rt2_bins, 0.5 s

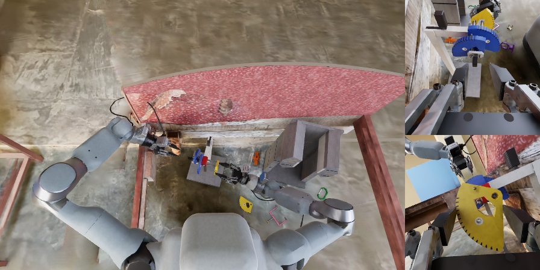R 384 -56 379, 33 92 21, 90 -25 -35, 66. L 442 143 466, -13 -76 -64, -98 17 -1, 30. Camera 53 30 1549, 40 -1 -91, -1 -100 0

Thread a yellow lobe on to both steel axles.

0 131 137 128 128 128 128 192 128 128 128 128 128 128 178
